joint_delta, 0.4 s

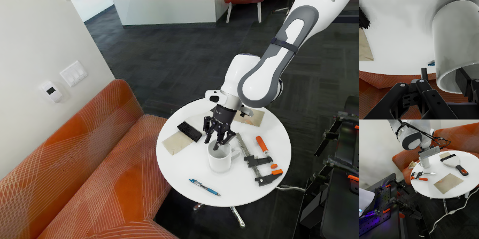R joints -40 55 46 -124 -6 173 -78, 579 181 114, 16 56 -81, -95 31 2, 44. Camera 354 528 718, 50 -48 -72, -82 -54 -20

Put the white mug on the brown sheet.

R510513491509492516496499
